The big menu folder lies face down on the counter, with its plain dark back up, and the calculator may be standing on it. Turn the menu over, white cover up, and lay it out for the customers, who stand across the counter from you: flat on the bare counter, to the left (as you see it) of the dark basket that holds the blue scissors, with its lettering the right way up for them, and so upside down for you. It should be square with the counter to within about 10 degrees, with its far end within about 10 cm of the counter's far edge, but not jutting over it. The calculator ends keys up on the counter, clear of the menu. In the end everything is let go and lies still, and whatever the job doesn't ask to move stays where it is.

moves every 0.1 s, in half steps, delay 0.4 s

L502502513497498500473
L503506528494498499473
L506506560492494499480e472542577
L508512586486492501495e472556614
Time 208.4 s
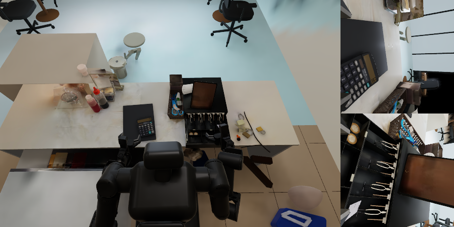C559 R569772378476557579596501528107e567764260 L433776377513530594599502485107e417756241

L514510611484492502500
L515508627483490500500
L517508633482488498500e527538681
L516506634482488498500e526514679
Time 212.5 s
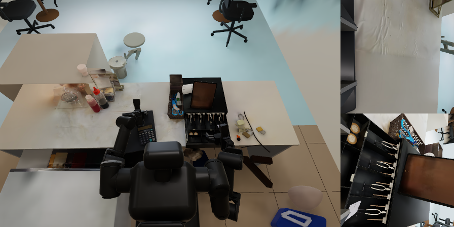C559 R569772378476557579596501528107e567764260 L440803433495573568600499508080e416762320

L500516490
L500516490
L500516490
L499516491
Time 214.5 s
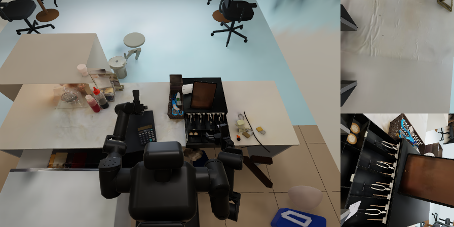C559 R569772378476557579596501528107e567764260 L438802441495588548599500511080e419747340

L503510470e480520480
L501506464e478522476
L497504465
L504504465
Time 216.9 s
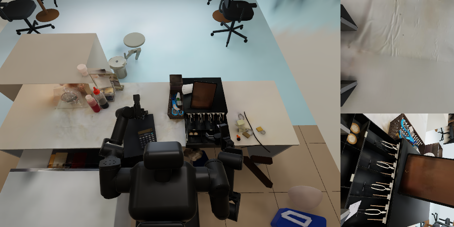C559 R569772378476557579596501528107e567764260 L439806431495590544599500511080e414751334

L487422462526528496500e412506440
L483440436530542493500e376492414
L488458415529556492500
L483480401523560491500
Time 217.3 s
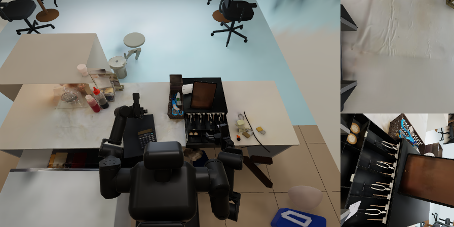C559 R569772378476557579596501528107e567764260 L439798429498588548600499505080e410751332

L489492434513538493500
L489498427511542495500
L497488406518562487500
L480494386520570490500
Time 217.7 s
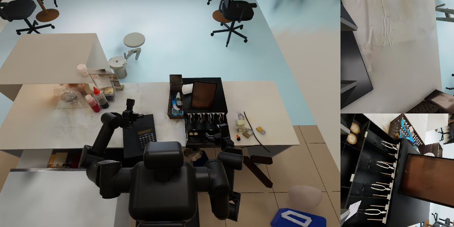C559 R569772378476557579596501528107e567764260 L437786416524575561595493471080e388748315

L485500380517570490500
L485502380516568488500
L485514397513558491500e485456472
L486526412510548493500e498500477
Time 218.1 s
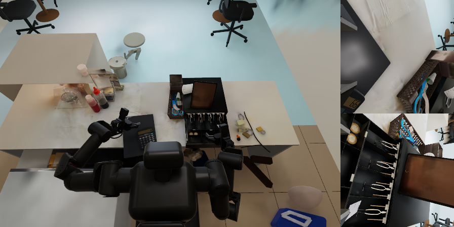C559 R569772378476557579596501528107e567764260 L436784402549566557580492441080e371736299

L494530440507530493500
L496538464505514496500
L502530479503506498500
L501518492
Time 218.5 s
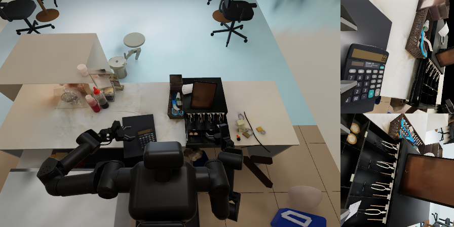C559 R569772378476557579596501528107e567764260 L434784377579553530537498407080e362718289

L503506500
hold
L500496503
L500496503
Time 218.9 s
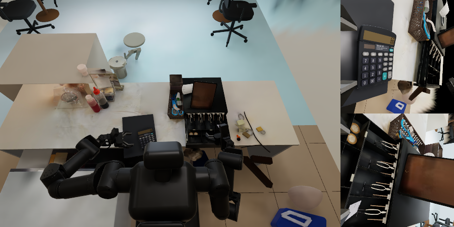C559 R569772378476557579596501528107e567764260 L434790369583551523527499404080e363722286

L501496502
L501496502
L501496502
L501496502
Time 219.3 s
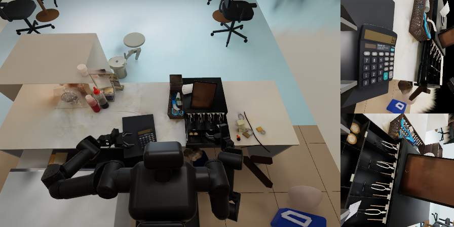C559 R569772378476557579596501528107e567764260 L434791369583550523527500404080e363724285

L501496502
L501496502
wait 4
L501504502
L504508502
L510522503
L512532503
L516538505499502498500
L517542507
L521534509
L524526510
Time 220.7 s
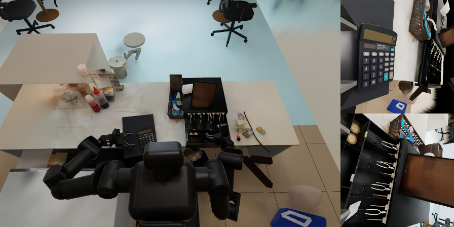C559 R569772378476557579596501528107e567764260 L435793370583550523526500403080e365727285

L533516511
L539510509
L547506510
L554506510
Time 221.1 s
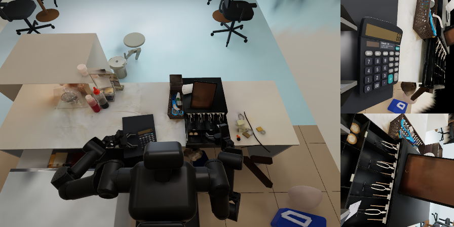C559 R569772378476557579596501528107e567764260 L439800371584550522525500403080e369735285

L560506511
L560506511
L563506512
L563506512
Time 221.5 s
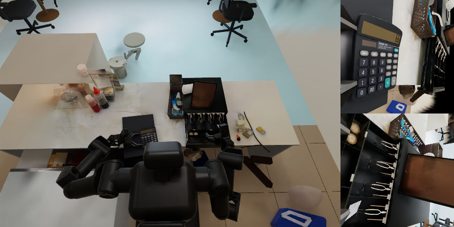C559 R569772378476557579596501528107e567764260 L447801374584550522525500403080e373741288

L560506511
L557506511
L554506510
L550506508
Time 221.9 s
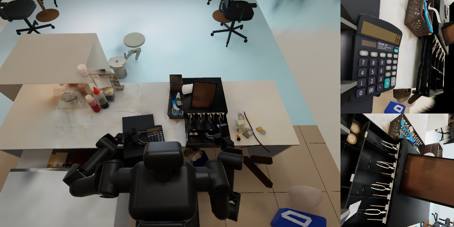C559 R569772378476557579596501528107e567764260 L458801376584550522525500403080e377746291

L545506507
L540506508
L540506508
L540504508
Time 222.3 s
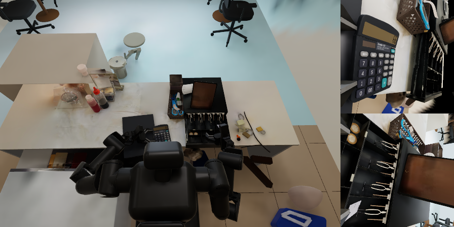C559 R569772378476557579596501528107e567764260 L470801379584549522525500403080e383752295

L540504508
L540502511
L536504509
L533502508e529518509
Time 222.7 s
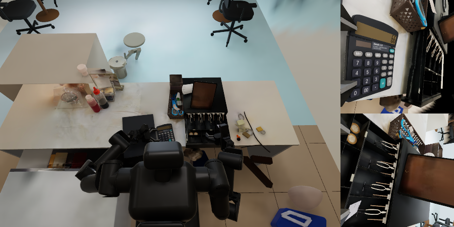C559 R569772378476557579596501528107e567764260 L477802381584550522525500403080e387755298

L524504505e524514505
L517502503
L504504502
L503504500
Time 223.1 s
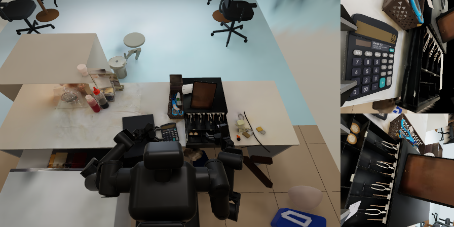C559 R569772378476557579596501528107e567764260 L486802383584550522525500403080e392758301

L502504499
hold
hold
hold
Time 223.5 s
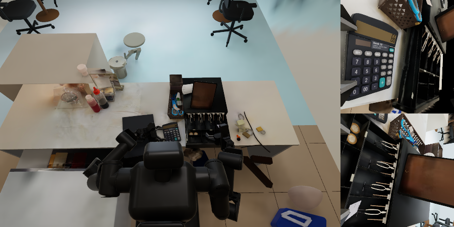C559 R569772378476557579596501528107e567764260 L488802384584550522525500403080e395759302

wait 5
L494494499
L489488498
L475468496499498498500
L463452493499496498500
L449436487496486495500
L438428483493478490500
L437440467488468479500
L438456458485458472500
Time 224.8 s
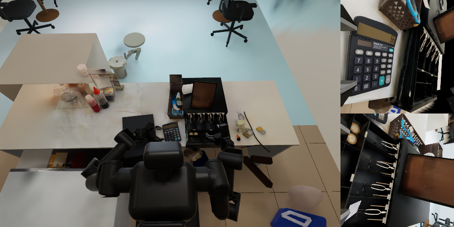C559 R569772378476557579596501528107e567764260 L486798383584550522526498403080e392758299

L442482441480450462500
L445494434480446455500
L448506424478444452500
L448506424478444452500e577474333
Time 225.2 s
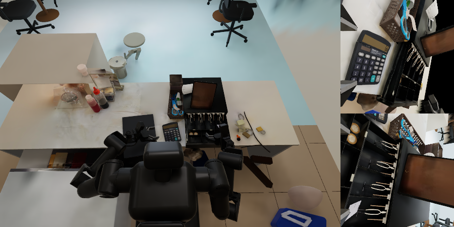C559 R569772378476557579596501528107e567764260 L474785378584541535544488411080e385753286

L449508423478444452500
L447506427478444452500
L449506426478444452500
L450504427478444452500
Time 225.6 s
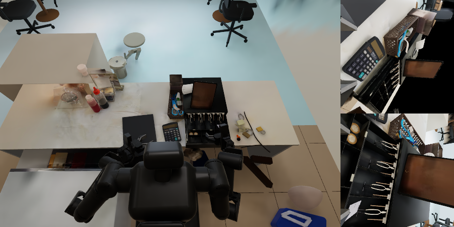C559 R569772378476557579596501528107e567764260 L464782366575521563565459436080e391750255

L453504425478444452500
L452504426478444452500e554426441
L459516433484450450500e531448465
L471530442490456448500
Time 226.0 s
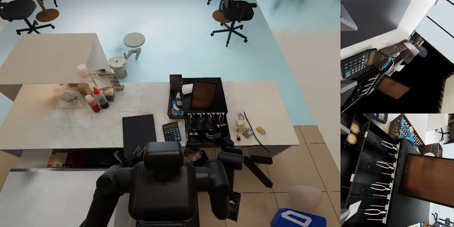C559 R569772378476557579596501528107e567764260 L453782352549510587563428472080e409740229

L482558461500464448500
L489576478508472450500e514550522
L493580497509482461500e488568538
L503572508510490473500
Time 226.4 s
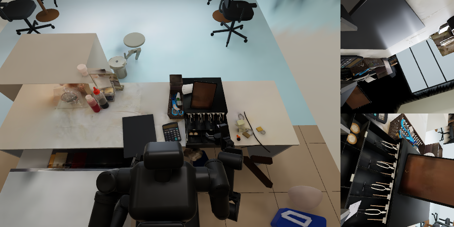C559 R569772378476557579596501528107e567764260 L444784338516509598537407503080e422730218

L501548512506494488500
L501530512e474532526
L497510507e468518518
L502502503
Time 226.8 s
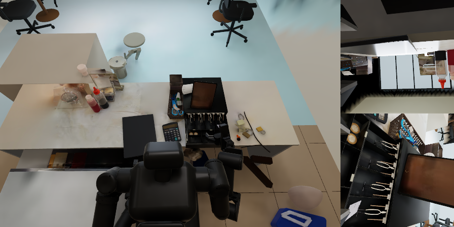C559 R569772378476557579596501528107e567764260 L441798334499502600504400502080e426736221

hold
hold
hold
L498498511502500499468
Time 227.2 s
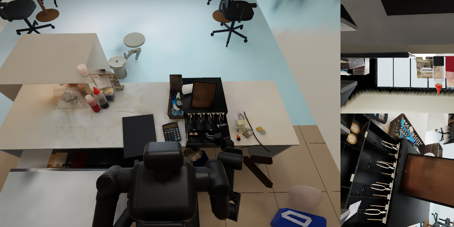C559 R569772378476557579596501528107e567764260 L441804336498501600500400501080e424742226

L498500521502500499468
L498500541502500499478e471526528
L495500555500500500494e465536537
L502496565
L501496566
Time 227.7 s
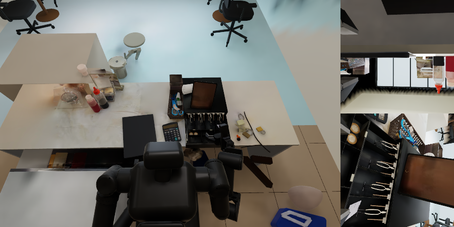C559 R569772378476557579596501528107e567764260 L441804337498500600500400500062e423743227

L498496558
L498498548e481528538
L498500531e475520533
L502498520
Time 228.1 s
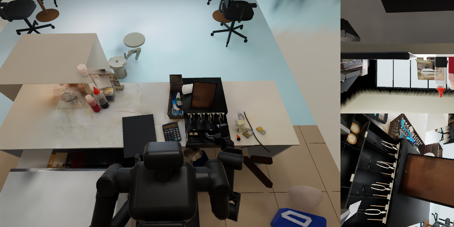C559 R569772378476557579596501528107e567764260 L441804348498501600500400501048e419749233

L501500509
hold
hold
hold
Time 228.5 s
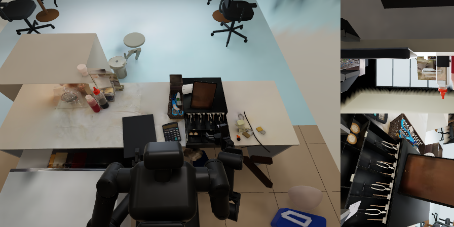C559 R569772378476557579596501528107e567764260 L440804356498500600500400500048e416754239

L500502500500500500460
L500502500500500500460
L500500500502500499464
L500498500502500499483
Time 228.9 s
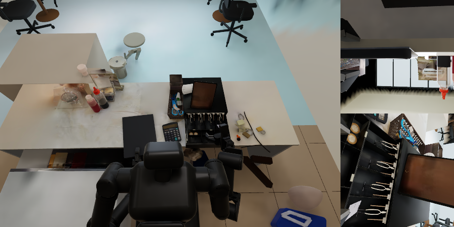C559 R569772378476557579596501528107e567764260 L441804357498500600500400500048e416754239

L500498500500500500488
L500498500500500500488
L500498500501500502488
hold
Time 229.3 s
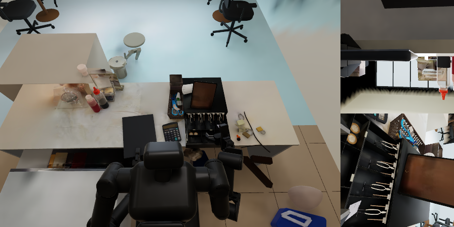C559 R569772378476557579596501528107e567764260 L440804357498500600499400500013e416755240

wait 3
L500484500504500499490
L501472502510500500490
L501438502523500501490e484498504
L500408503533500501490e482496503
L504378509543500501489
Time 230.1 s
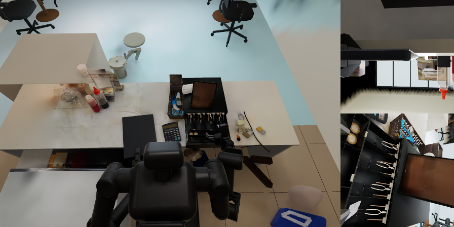C559 R569772378476557579596501528107e567764260 L440804357498500600500400500013e416754240

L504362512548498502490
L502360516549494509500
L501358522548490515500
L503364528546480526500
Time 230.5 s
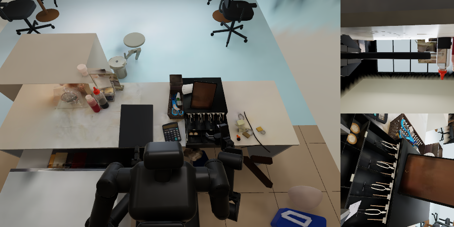C559 R569772378476557579596501528107e567764260 L441789357498481598501402481005e414754240

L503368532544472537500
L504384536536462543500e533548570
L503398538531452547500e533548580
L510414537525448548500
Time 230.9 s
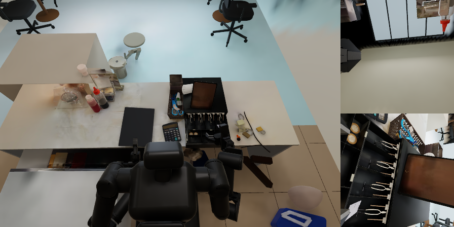C559 R569772378476557579596501528107e567764260 L442760360497448585513415449000e417757243

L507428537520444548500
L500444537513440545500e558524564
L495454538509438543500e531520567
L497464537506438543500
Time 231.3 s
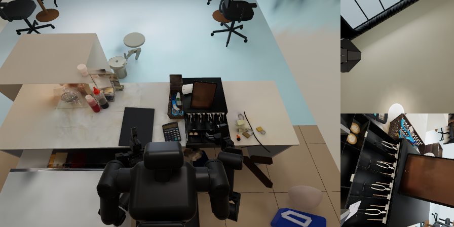C559 R569772378476557579596501528107e567764260 L444736367496427568555442440000e425766256

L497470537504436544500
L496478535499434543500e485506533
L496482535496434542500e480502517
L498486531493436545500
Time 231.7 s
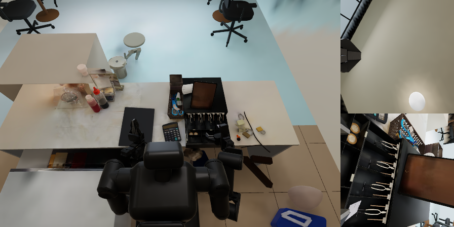C559 R569772378476557579596501528107e567764260 L446725374496419559591473469000e435771268

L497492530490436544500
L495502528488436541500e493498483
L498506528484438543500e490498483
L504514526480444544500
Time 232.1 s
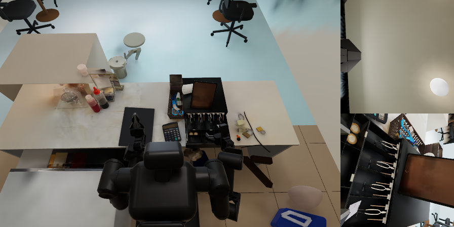C559 R569772378476557579596501528107e567764260 L447721381496419558599506516000e434772274

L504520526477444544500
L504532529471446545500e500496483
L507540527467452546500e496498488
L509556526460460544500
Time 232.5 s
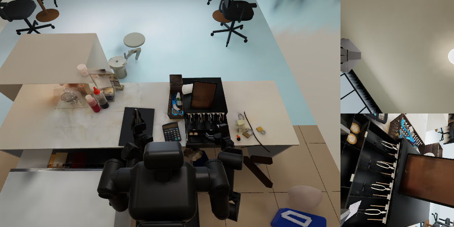C559 R569772378476557579596501528107e567764260 L448722388494424565573540555000e434772272

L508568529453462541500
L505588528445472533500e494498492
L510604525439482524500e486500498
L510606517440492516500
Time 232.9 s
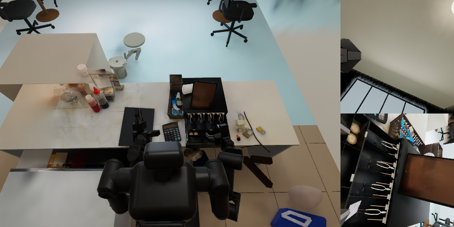C559 R569772378476557579596501528107e567764260 L449730395491438578529574561000e435771269

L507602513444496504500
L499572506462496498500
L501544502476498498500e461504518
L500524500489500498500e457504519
